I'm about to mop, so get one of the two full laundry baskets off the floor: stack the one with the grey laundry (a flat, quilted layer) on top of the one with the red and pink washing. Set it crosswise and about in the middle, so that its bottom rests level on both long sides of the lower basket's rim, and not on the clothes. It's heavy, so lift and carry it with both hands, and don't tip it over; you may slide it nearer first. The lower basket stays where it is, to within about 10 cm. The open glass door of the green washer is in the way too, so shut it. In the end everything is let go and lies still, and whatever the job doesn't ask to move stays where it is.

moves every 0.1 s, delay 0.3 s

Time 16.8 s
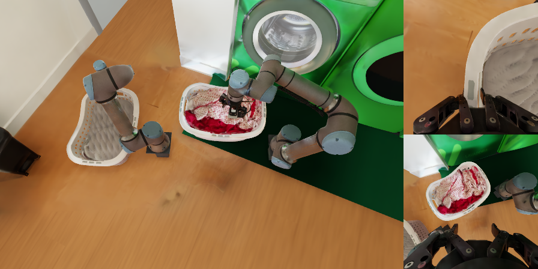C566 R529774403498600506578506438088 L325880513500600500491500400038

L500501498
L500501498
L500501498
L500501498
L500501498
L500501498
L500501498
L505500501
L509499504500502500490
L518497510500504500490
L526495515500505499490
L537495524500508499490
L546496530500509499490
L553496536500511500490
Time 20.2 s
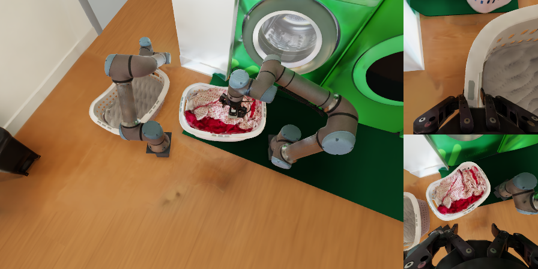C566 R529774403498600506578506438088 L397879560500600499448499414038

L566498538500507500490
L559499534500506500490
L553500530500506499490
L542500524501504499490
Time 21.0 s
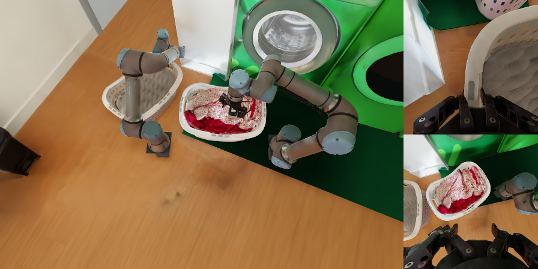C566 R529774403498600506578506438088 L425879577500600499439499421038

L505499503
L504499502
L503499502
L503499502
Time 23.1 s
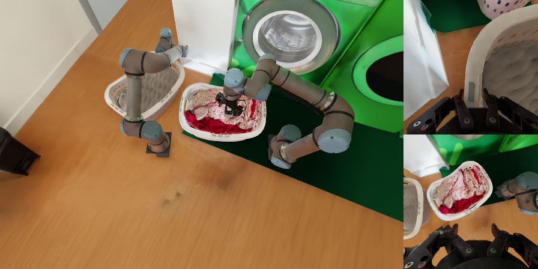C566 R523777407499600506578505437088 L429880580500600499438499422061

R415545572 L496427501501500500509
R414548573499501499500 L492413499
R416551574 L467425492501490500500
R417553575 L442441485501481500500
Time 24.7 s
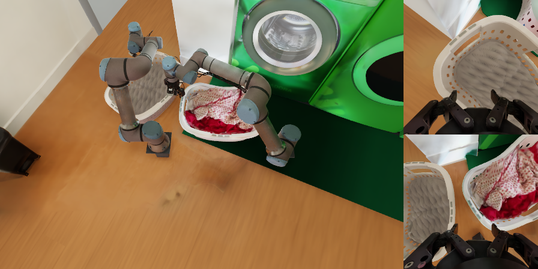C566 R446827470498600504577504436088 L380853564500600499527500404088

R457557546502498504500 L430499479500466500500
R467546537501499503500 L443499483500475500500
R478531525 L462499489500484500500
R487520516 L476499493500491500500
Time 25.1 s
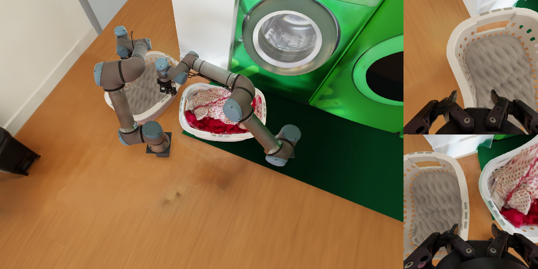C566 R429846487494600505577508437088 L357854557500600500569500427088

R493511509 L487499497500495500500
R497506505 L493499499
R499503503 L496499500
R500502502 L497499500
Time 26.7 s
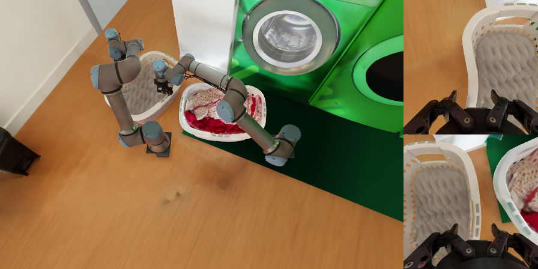C566 R423855493492600506578510438088 L347854554500600500578500437088

R500546501 L501547501
R500548501 L501549500
R501548500 L501548500
R501546500 L501546499
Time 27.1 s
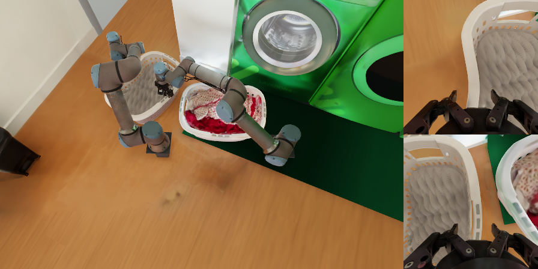C566 R423862493492600506578510438088 L347862554500600500578500437088

R501539500 L501539499
R501532500 L501531499
R500522500500500500460 L501522499500500500460
R500514500500500500460 L501514499500500500460
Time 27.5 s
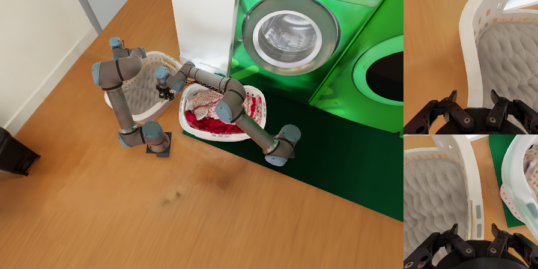C566 R423874493492600506578510438088 L347874554500600500578500437088

R500508500500500500460 L501508499500500500460
R500505500 L501505499
R500503499500500500460 L501503499500500500460
R500502499500500500460 L501502500500500500460
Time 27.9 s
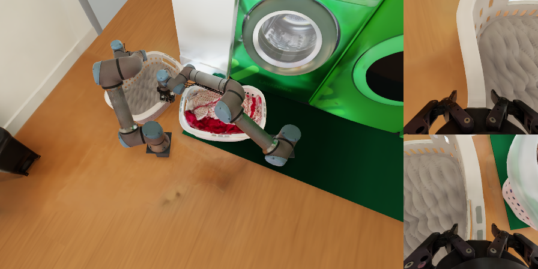C566 R423879493492599506578510438079 L347879554500600500578500437079

R500501499500500500460 L501501500500500500460
R500500500500500500460 L502501499500500500460
R500499500500500500460 L502501499499500499460
R502496499500500500463 L502500499499500499460
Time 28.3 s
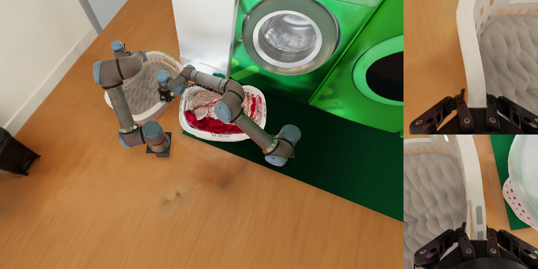C566 R423880493492599506578510438043 L347879554499600501578501438044

R502496499500500500463 L502500499499500499460
R502496499500500500463 L502500499499500499460
R501496499
R501496499
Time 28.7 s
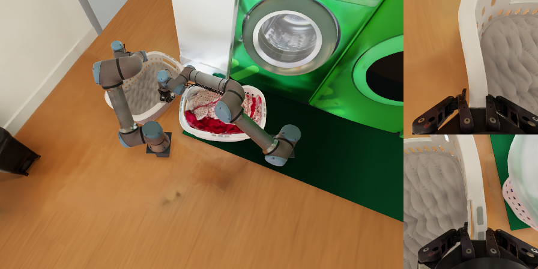C566 R424880493492600506578510438038 L347879554500600500578501438041

R500496499
R500496499
R500496500
R500496500
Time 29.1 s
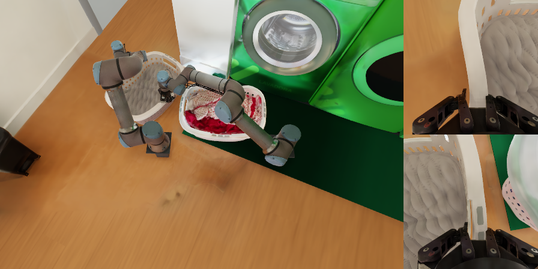C566 R424880493492600506578510438038 L347879554500600500578500438041

R500496500
R500496500
R500496500
R500490500 L500494500
R500484500 L500487500
R500469500 L500473500
R500456500 L500460500
R498443501 L499446502
R498436502 L499439503
R498441501 L499445502
R498448501 L499451502
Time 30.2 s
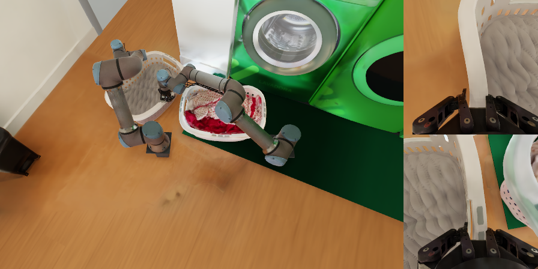C566 R424877492493600505578508438038 L348876553501600499578499438040

R498461501 L499464502
R498472502 L499475502
R498480502 L499484502
R498485502 L499489502
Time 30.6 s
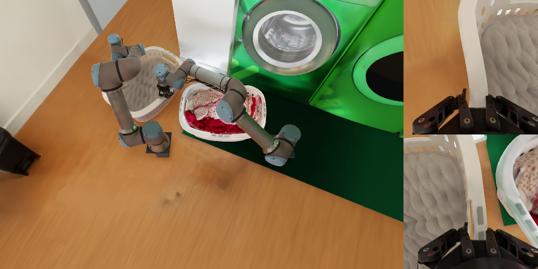C566 R424865492493600505578508438038 L348864553501600499578499438040

R498488502 L499491502
R498489502 L499492502
R498489502 L499493502
R498489502 L499493502
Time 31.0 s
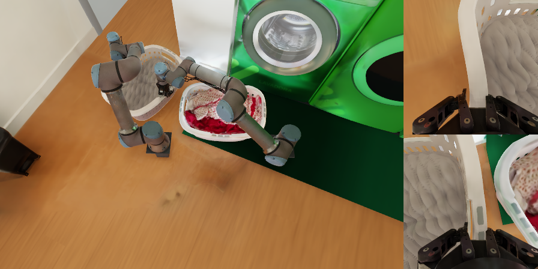C566 R424862492493600505578508438038 L348861553501600499578499438040

R498490501 L499493502
R498490501 L499493502
R498490502 L499493502
R498490502 L499493502
R498490502 L499494502
R498490502 L499494502
R498490502 L499494502
R498490501 L499494502
R501484502501499501490 L501487501
R505477502 L503481499502499501490
R513464502501496501490 L507467495502497501490
R520452503501495501490 L511456492502496501490
R529437502501493501490 L517441485501494500490
R537425502501492501490 L521429480501492500490
R545415501501490501490 L527419475501491500490
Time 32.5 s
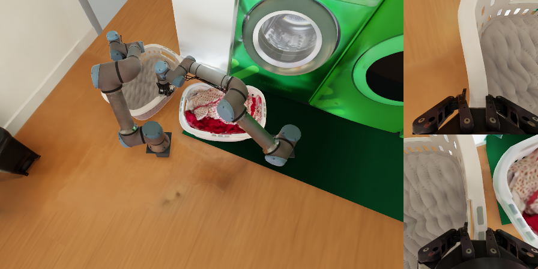C566 R426857493493600505579508439038 L349857552500600499579499439041

R551409501501489502490 L531412472501489500490
R557407499501489502490 L537410468501489500490
R561406498501488502490 L541409465501489500490
R567410494501489502490 L548414461501489500490
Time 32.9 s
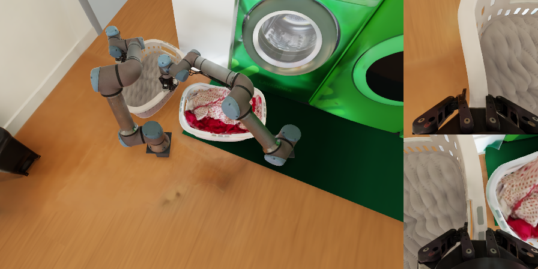C566 R434844493493600505582508444038 L353843548500600499582500443041

R572415492501489501490 L554418458501489500490
R580426488501489501490 L563429455501489500490
R586436485501489501490 L570439452501489500490
R593450482501489501490 L578453449500490500490
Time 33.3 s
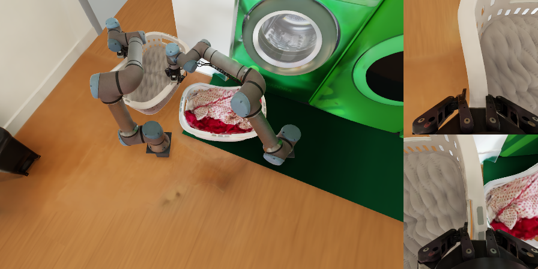C566 R449824493492600504587509452038 L363823541500600499587500452041

R597461479501490501490 L584464448500490500490
R599471476501490502490 L588474446500491500490
R600478474501491502490 L590480445501491500490
R600483472501491502490 L591486444501492500490
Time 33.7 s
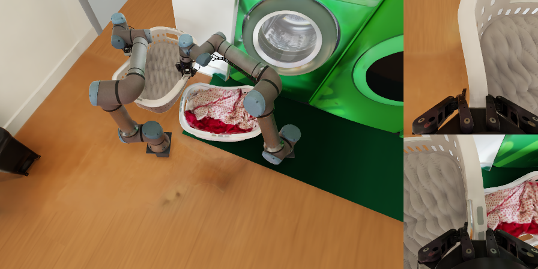C566 R472808490492600503592508461038 L382807529500600499592500461041

R600487471501492502490 L591490443501492500490
R599490470501492502490 L591493443501492500490
R598492469501492501490 L590495442501492500490
R597494467501492501490 L589497441501492499490
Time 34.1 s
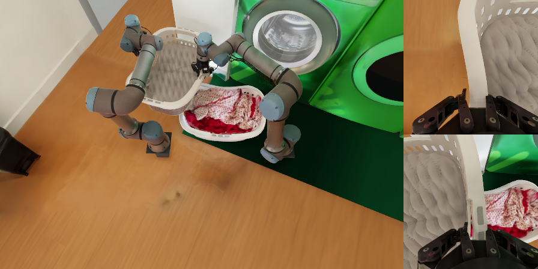C566 R494804486492600502594508467038 L401804519500600499594500467041

R595496466501492501490 L589498440500492499490
R594498464501492501490 L588500438500493499490
R593499462501492501490 L587501437500493499490
R591501461501492501490 L586501435500493500490
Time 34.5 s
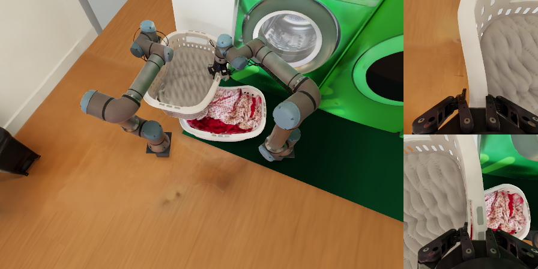C566 R518803479491600501596509473038 L424803506499600500596501473041

R590502460501493501490 L585502434501493500490
R588503458501493501490 L583503433501493500490
R586504457501493501490 L582504432501493500490
R578507458501493501490 L574507435500493499490
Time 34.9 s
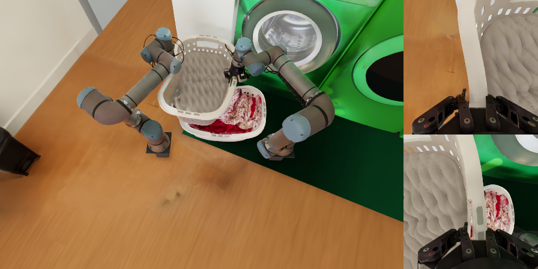C566 R542803471491600501597509480038 L446803492500600500598500479041

R571510460501494501490 L567510438500494499490
R554516468501495501490 L552516450500495499490
R541521475501496500490 L539521461500496499490
R527521483 L526520474
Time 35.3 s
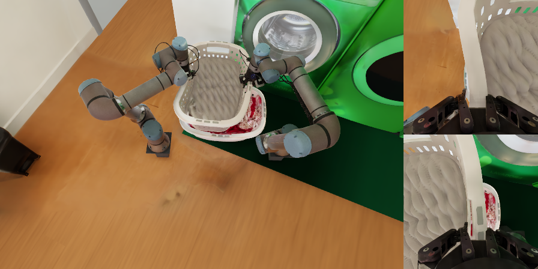C566 R563805462490600500598509485038 L466805477499600500599501485041

R517520490 L516519483
R510513494 L510513491
R505508497 L506507495
R503503499 L503503498
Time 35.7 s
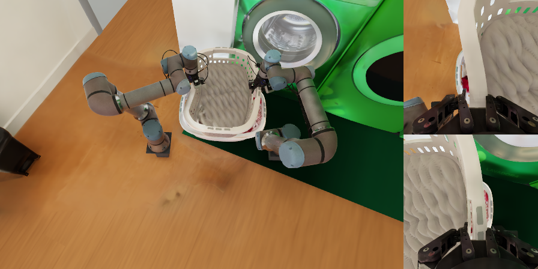C566 R574809456490600500599510489038 L477810467499600500599501489041

L502500499
hold
L501498500
L501498500
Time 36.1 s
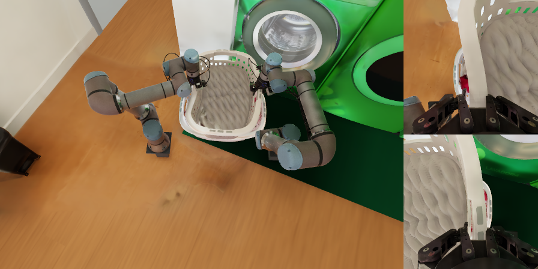C566 R576812455490600500599510490038 L478813465499600500599500489041

L500498500
L500498500
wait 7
R500504500 L500504500
R500508500 L500508500
R500513500 L500513500
R500518500 L500518500
R500519499 L500518500
R500518499 L500518500
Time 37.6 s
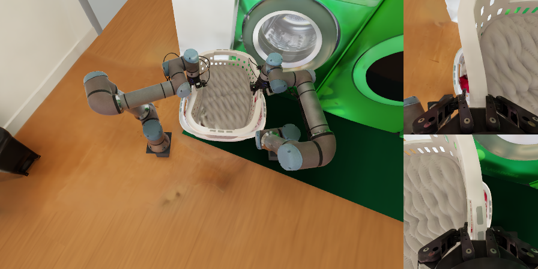C566 R576812455490600501599510490038 L479813465500600500599500489041

R500515499 L500515500
R500513499 L500514500
R500511499 L500511500
R500509499 L500509500
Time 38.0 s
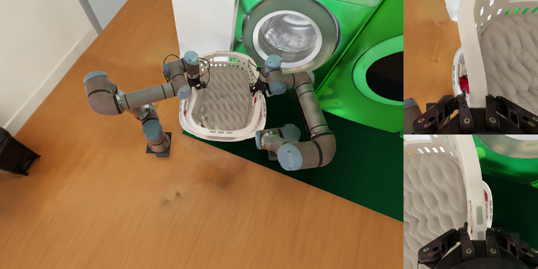C566 R576816455490600501599510490038 L479816465500600500599500489041

R500507499 L500507500
R500505499 L500505500
R500503499 L500504500
R500503499 L500503500
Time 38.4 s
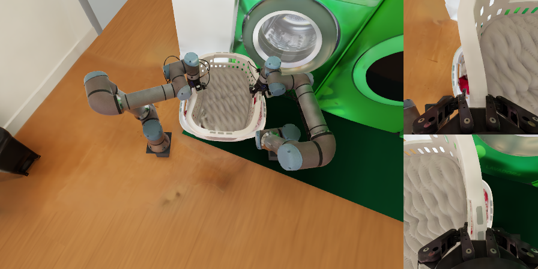C566 R576819455490600501599510490038 L479819465500600500599500489041

R500502499 L500502500
hold
hold
hold
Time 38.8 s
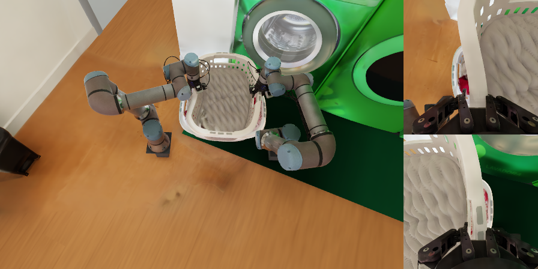C566 R576819455490600501599510490038 L479820465500600500599500489041

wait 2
R499500500500500501540 L500500500500500501540
R499500500500500501540 L500501500500500501540
R499500500500500501540 L500500500500500501540
R499499500500500500540 L500500500500500500540
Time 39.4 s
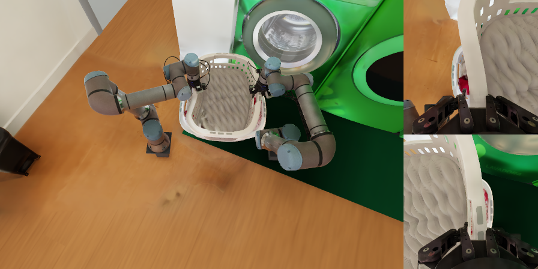C566 R576820455490600501599510490038 L479820465500600500599500489041

R500494499500500500540 L499494500500500500540
R501489499500500499534 L499489500500500500532
R501476499499500499519 L499476500500500500517
R501466499499500499511 L499465500500500500507
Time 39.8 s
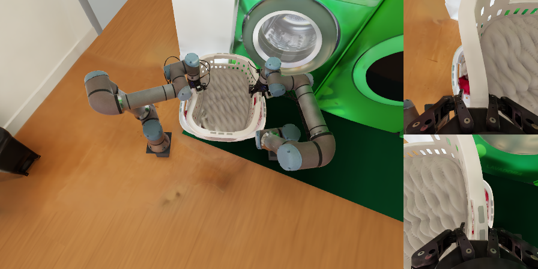C566 R576819455489599501599511489069 L479820465500600500599500489070

R501454499499500500510 L499453500500500500507
R501447499 L499445500
R501444499 L499443500
R501444499 L499442500
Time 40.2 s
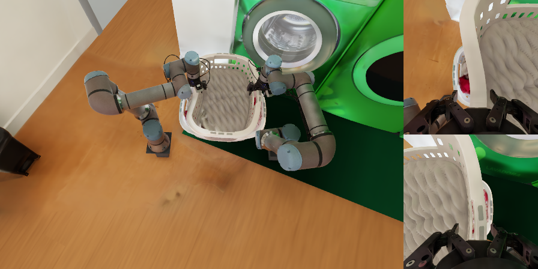C566 R576813455490599501599510489088 L479814465500600500599500489088

R501452499 L499451500
R501461499 L500460500
R501474499 L500473500
R501484499 L500484500
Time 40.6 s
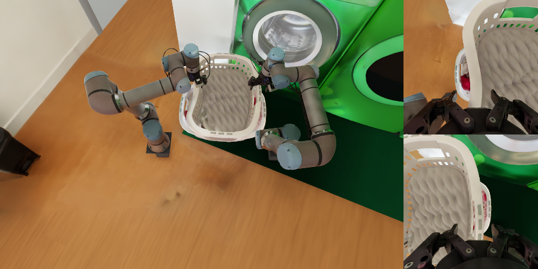C566 R576800455489599501599511489088 L479800465500600500599500489088

R501492499 L500491500
R501496500 L500496500
hold
hold
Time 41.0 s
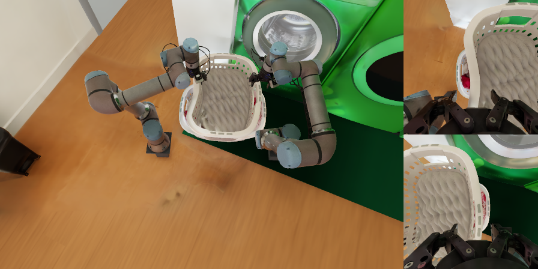C566 R576794455489599501599511489088 L479794465500600500599500489088

hold
hold
hold
hold
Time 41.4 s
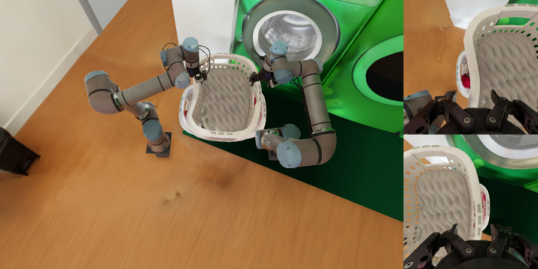C566 R576793455489599501599511489088 L479794465500600500599500489088

hold
hold
hold
hold
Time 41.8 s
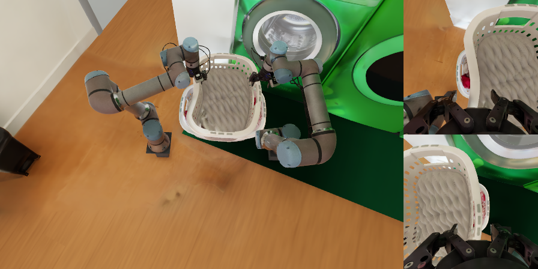C566 R576793455490599500599510489088 L479794465500600500599500489088

hold
hold
hold
hold
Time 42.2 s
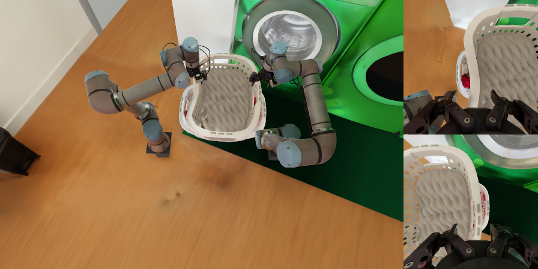C566 R576793455490599500599510489088 L479793465500600500599500489088

hold
hold
hold
